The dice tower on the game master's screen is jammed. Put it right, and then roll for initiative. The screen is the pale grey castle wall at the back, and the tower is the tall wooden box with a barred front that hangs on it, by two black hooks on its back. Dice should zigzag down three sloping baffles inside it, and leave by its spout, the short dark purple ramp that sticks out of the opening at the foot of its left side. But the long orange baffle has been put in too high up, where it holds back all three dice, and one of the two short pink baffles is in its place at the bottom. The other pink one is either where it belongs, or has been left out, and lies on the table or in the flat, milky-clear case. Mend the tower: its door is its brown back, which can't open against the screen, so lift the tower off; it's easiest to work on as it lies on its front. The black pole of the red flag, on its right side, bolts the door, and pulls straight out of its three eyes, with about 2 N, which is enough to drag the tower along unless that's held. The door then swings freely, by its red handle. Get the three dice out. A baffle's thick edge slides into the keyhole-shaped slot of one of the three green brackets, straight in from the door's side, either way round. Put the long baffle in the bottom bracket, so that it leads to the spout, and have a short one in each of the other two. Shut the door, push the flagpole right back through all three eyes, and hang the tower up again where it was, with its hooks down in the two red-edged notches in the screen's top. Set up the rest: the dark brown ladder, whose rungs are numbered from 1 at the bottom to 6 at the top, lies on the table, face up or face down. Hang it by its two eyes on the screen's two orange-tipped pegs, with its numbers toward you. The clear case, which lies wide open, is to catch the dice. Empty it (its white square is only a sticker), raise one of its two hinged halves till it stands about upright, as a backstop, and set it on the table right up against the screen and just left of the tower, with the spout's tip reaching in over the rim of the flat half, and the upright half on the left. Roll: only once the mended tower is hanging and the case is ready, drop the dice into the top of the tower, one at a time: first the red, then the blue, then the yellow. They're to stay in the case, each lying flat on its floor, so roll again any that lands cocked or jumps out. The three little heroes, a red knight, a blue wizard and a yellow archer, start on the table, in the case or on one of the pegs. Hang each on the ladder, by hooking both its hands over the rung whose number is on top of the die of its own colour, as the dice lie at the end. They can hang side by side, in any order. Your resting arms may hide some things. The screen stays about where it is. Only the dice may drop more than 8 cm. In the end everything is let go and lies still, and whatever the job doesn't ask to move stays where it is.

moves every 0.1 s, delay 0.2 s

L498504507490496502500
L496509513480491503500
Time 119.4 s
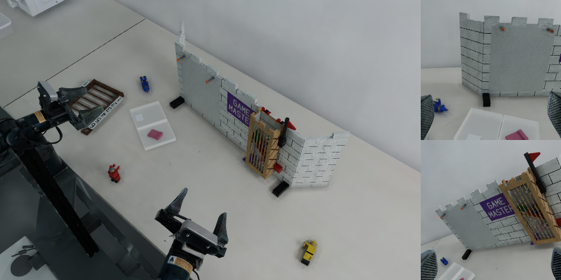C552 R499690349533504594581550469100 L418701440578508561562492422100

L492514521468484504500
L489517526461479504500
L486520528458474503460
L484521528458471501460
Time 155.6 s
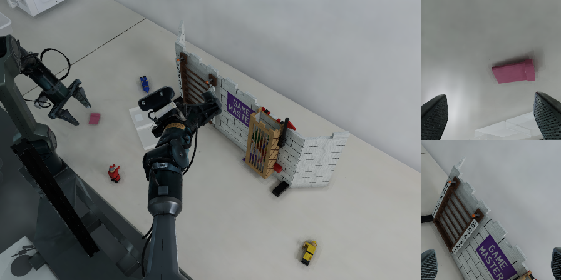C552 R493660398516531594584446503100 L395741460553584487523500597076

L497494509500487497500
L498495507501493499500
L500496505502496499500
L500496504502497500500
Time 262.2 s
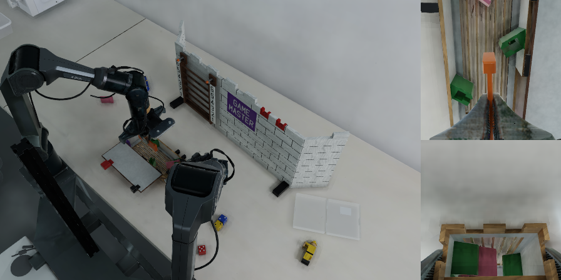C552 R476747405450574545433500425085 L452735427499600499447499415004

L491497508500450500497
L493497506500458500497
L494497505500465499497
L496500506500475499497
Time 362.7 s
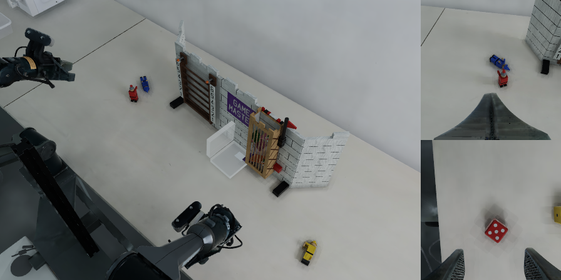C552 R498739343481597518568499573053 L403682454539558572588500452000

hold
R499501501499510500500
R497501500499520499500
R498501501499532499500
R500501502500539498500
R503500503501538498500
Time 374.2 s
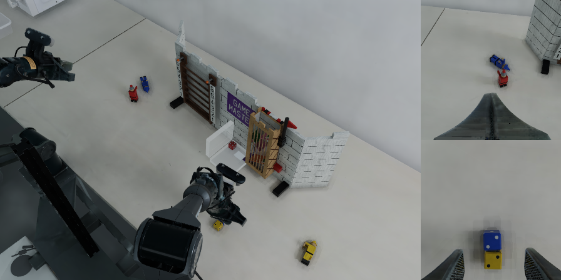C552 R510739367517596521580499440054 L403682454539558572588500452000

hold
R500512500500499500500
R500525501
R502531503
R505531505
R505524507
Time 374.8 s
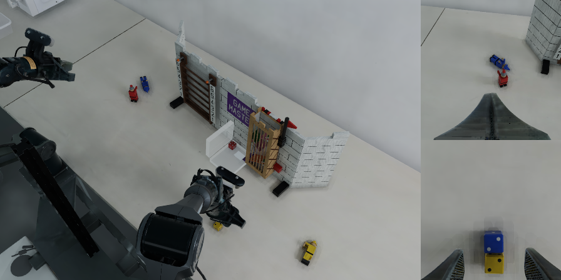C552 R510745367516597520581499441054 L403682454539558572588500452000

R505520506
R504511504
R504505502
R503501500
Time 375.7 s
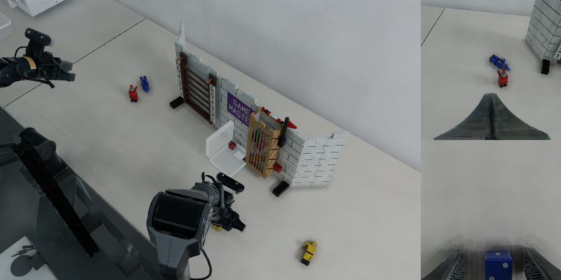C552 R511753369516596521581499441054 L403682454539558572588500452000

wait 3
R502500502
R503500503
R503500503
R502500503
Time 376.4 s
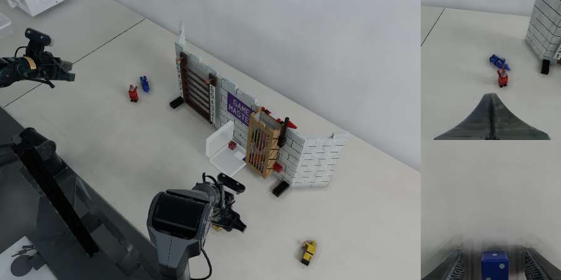C552 R511753369517596521581499441054 L403682454539558572588500452000

R501500503
R501500503
R501500503
R501500503
R501500502
hold
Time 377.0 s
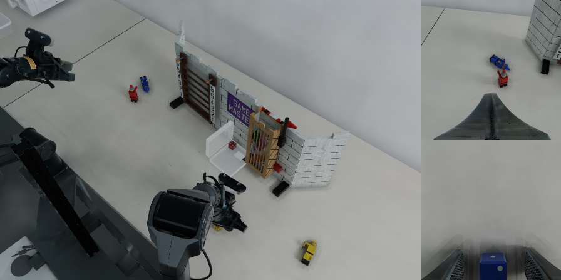C552 R512753369517596521581499441054 L403682454539558572588500452000

hold
hold
hold
R500500500500501501460
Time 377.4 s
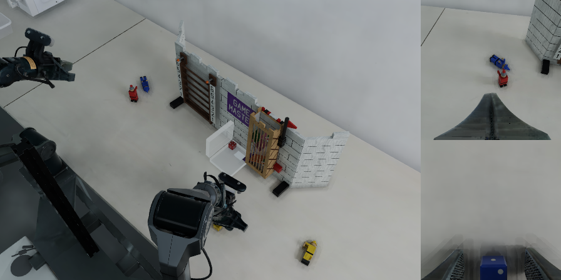C552 R512753369517596521581499441054 L403682454539558572588500452000

R500500500500501500460
R500500499500501500460
R500500498500500500480
R499500498500500500482
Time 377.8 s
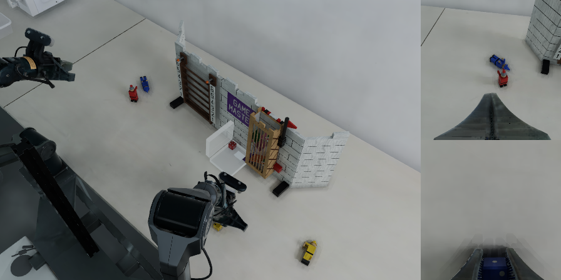C552 R512753370516596521581499441020 L403682454539558572588500452000

R499500498500500500482
R499500498500500500482
R500484499
R500469499
R506449511503500497490
R511435525506501495490
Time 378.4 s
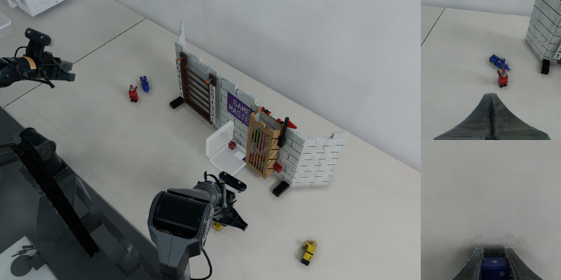C552 R512750369517596521581499441020 L403682454539558572588500452000

R516424532509502493490
R518419532510502491490
R520419529510503491490
R522419529510504490490
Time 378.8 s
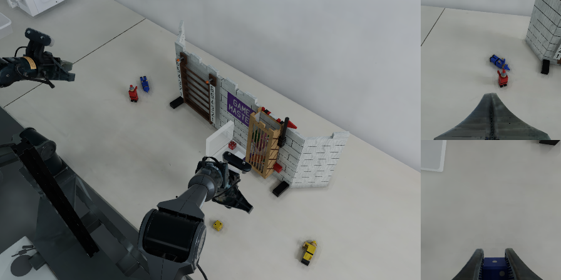C552 R517729378523593527579498439020 L403682454539558572588500452000

R526422532511505490490
R529424535511506490490
R532431539511507490490
R534439542510508491490
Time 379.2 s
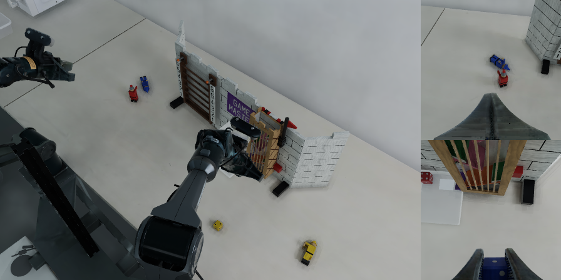C552 R525704389534586537576498435020 L403682454539558572588500452000

R534450538510508492490
R533457534509508493490
R528482526506505495490
R524503521503503497490
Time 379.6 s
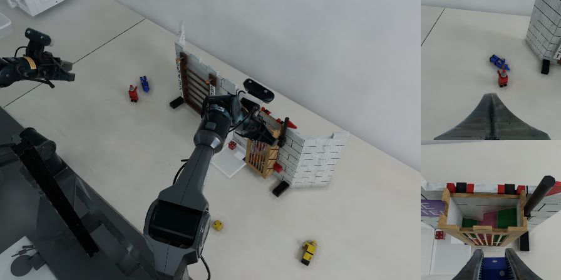C552 R536688403545578543571499429020 L403682454539558572588500452000

R518514515
R514513515
R509506511
R507506508
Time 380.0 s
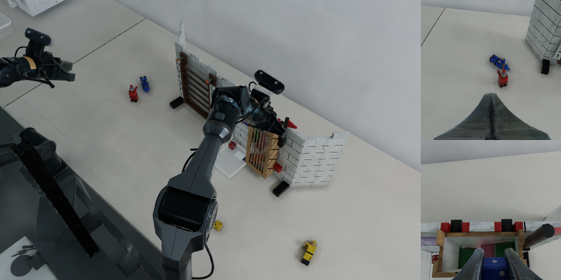C552 R541689408548576544569499427020 L403682454539558572588500452000

R503503504
R501497503
R501495503
R501496502
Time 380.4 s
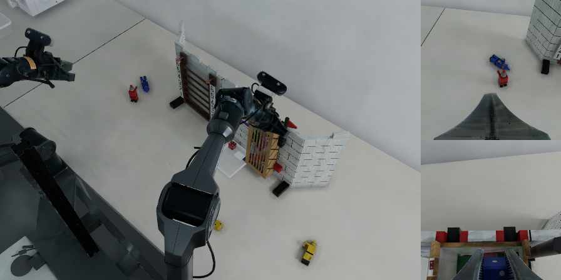C552 R543692409548577543568498427020 L403682454539558572588500452000

R501496501
R501497501
R500498501
R500498500
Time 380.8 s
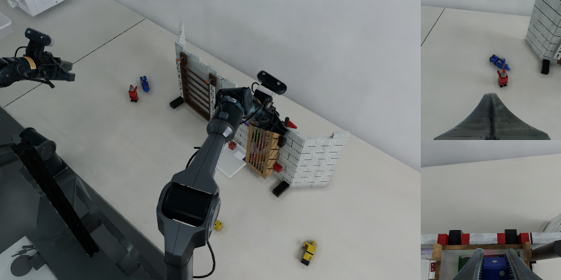C552 R543692410548576544569499427020 L403682454539558572588500452000

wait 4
R500499500500500500514
R500498500500500500510
R500499500500500500508
hold
hold
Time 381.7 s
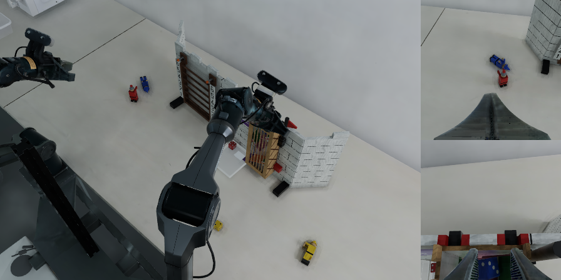C552 R543692410548576544569499427030 L403682454539558572588500452000

hold
R493488495
R486475489
R475481480498498502525
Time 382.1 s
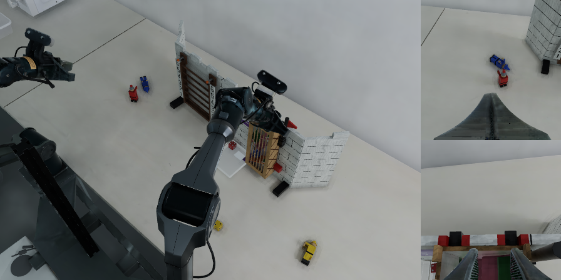C552 R543691410548576544568499427030 L403682454539558572588500452000

R465491474496497504525
R461525472492495507513
R460555470488494510500
R461571467487494511500
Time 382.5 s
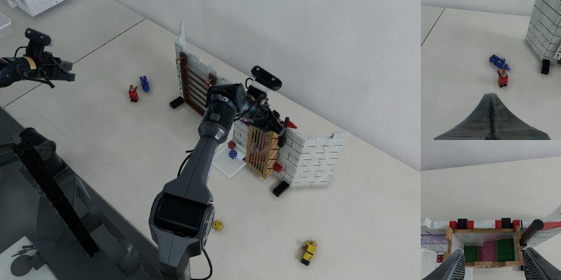C552 R536685403547576544570499428054 L403682454539558572588500452000

R462572467489495511500
R463566464491495511500
R463563462492496510500
R464560457492497510500
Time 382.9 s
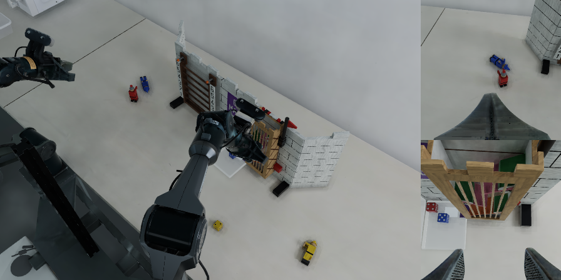C552 R524707391535587534574497433054 L403682454539558572588500452000

R464558454492498510500
R468552454492498509500
R470547455493499508500
R475539461494499507500
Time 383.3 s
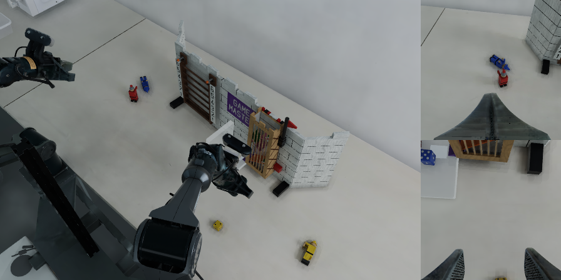C552 R514726376526593526576498435054 L403682454539558572588500452000

R478532465495500506500
R483524474496500504500
R487518479497500504500
R491511487498500503500
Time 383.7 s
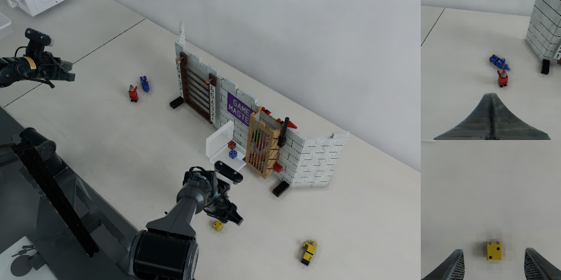C552 R508736364520596521577498436054 L403682454539558572588500452000

R494507492
R495505495
R496504496
R495505495
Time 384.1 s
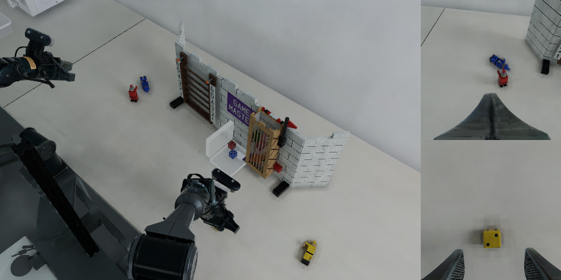C552 R507737362519596520576499435054 L403682454539558572588500452000

R495505495
R496504496
R498502498
hold
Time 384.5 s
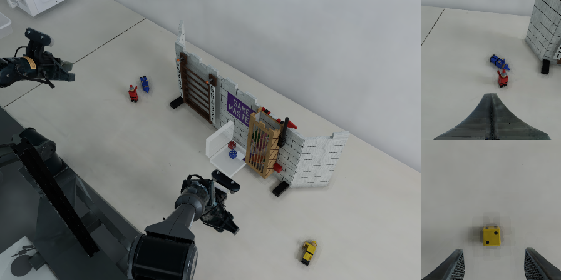C552 R506738361518596519576499435054 L403682454539558572588500452000

hold
hold
R501513502
R503525504501499500500
R505532505
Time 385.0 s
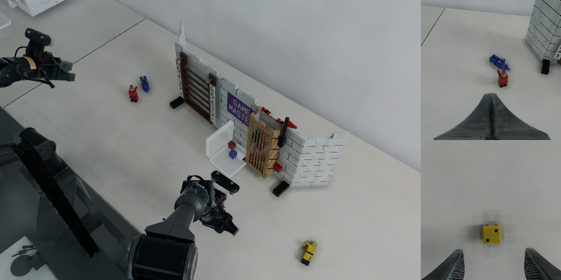C552 R506739361518596520577499436054 L403682454539558572588500452000

R506534506
R507528506
R507523504
R506515502
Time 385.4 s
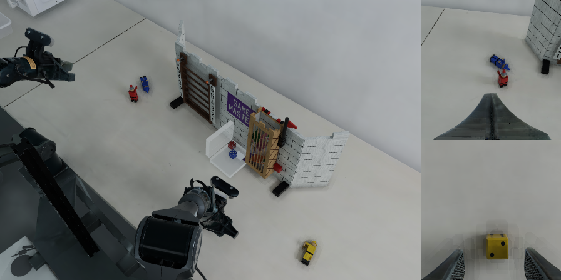C552 R506749363517596521578500438054 L403682454539558572588500452000

R504508500
R503505498
R503504497
R503504497
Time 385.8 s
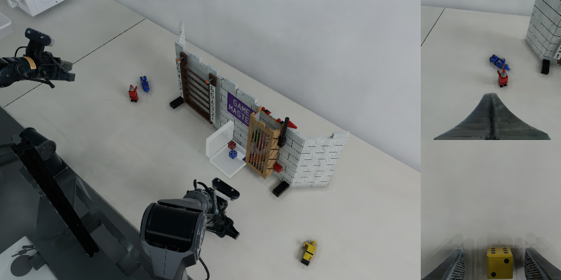C552 R507752364517596522578500438054 L403682454539558572588500452000

R503503497
R502502498
R501501499
hold
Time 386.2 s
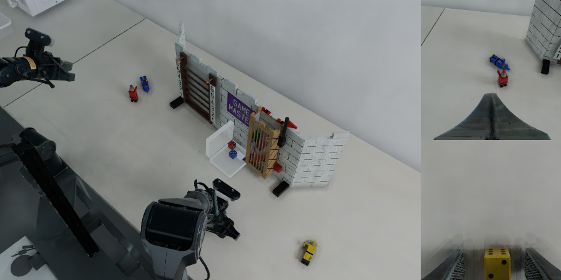C552 R507752364517596521578500437054 L403682454539558572588500452000

hold
hold
hold
R500500500499500500460
R500500500499500500460
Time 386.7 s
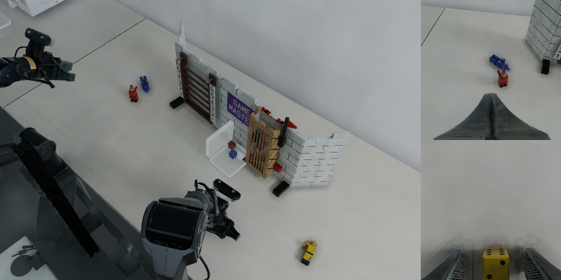C552 R507752364517596521578500437054 L403682454539558572588500452000

R500500500500500500461
R500499500500500500480
R500499500500500500482
R500499500500500500482
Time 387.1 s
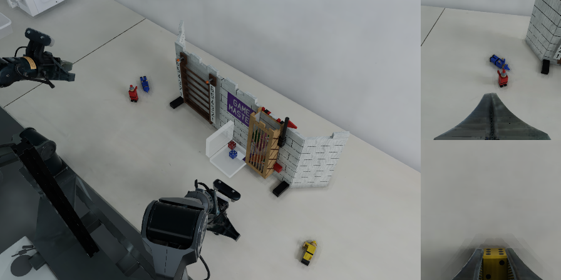C552 R507753364517596520578499437020 L403682454539558572588500452000

R500499501500500500482
R501484501
R501469501
R510449514504501497490
R518438526507502494490
R527433536509503492490
